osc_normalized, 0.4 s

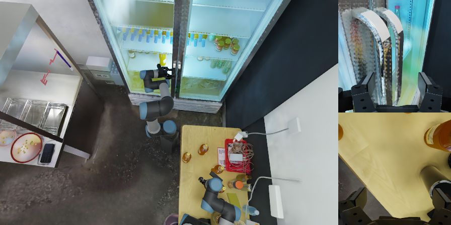R 100 -115 239, -3 -2 -100, 51 -86 0, 85. L 176 875 269, 94 0 -34, 0 -100 0, 56. Camera -157 -30 1695, 12 35 -93, 95 -32 0

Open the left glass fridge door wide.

[0.000, 0.000, 0.000, 0.000, 0.000, 0.000, -1.00, 0.018, -0.031, -0.006, 0.000, 0.000, 0.000, -0.32]
